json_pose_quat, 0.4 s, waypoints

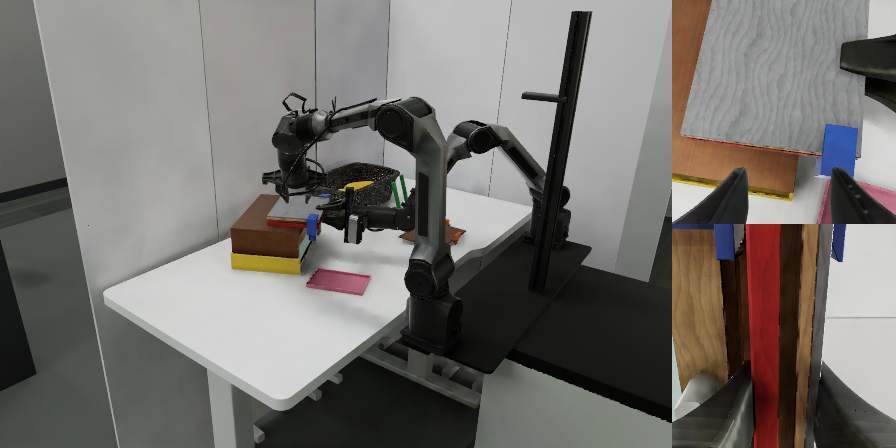R 414 131 123, 86 51 1, -1 -1 100, 26. L 392 238 201, 36 -46 -81, -79 -61 0, 37. Camera -441 1112 636, 59 -71 -38, -77 -64 1
{"right": {"position": [0.414, 0.131, 0.123], "rotation": [0.354, 0.348, 0.610, 0.617], "gripper": 0.026}, "left": {"position": [0.392, 0.238, 0.201], "rotation": [0.135, 0.855, -0.418, 0.275], "gripper": 0.037}}

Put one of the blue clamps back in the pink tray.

{"right": {"gripper": 0.000}, "left": {"position": [0.423, 0.189, 0.197], "rotation": [0.137, 0.847, -0.447, 0.253], "gripper": 0.038}}
